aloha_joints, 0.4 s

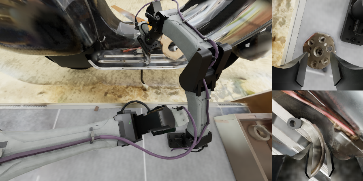R joints 19 137 133 -56 -10 -19, 518 -81 127, 41 33 -85, 65 -76 2, 28. L joints -77 94 54 -3 -1 -1, 94 -131 95, 18 -72 -67, -97 -24 0, 51. Camera 53 -4 549, 41 -2 -91, -2 -100 2
[-1.352, 1.635, 0.951, -0.056, -0.019, -0.012, 0.58, 0.332, 2.395, 2.330, -0.984, -0.181, -0.329, 0.32]

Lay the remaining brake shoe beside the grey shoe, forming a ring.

[-1.351, 1.602, 0.975, -0.088, -0.018, -0.011, 0.58, 0.330, 2.339, 2.341, -0.982, -0.200, -0.330, 0.00]
